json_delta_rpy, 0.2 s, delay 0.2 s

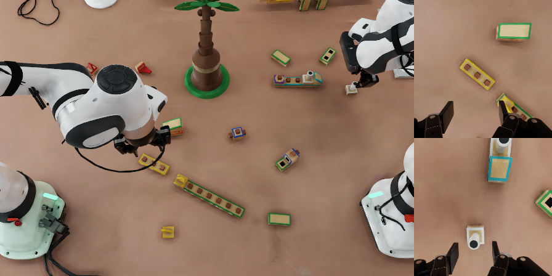R 393 -473 72, 0 -1 -100, 100 8 0, 50. L 111 169 164, 0 -1 -100, 22 -97 1, 65. Camera -236 -6 1048, 40 2 -92, 0 -100 -2

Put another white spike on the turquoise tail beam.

{"right": {"position": {"x": -0.5, "y": -0.1, "z": 0.3}}, "left": {"grip": 0.72}}
